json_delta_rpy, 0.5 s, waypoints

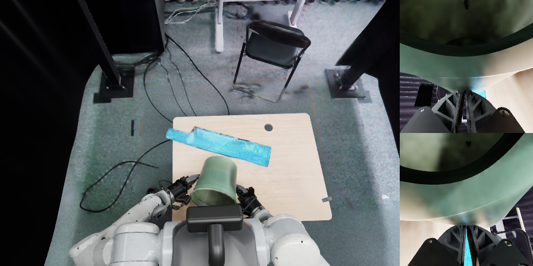R 240 -153 129, 78 41 -46, 56 -14 82, 0. L 296 38 131, 56 -79 -26, -29 11 -95, 0. Camera 21 32 1316, 39 -1 -92, -3 -100 0

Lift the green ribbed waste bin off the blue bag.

{"right": {"position": {"x": -4.2, "y": 7.7, "z": -25.4}, "rotation": {"roll": -1.9, "pitch": -10.0, "yaw": 1.1}, "grip": 0.01}, "left": {"position": {"x": -13.3, "y": -14.5, "z": -28.6}, "rotation": {"roll": -3.8, "pitch": -9.0, "yaw": -0.8}}}
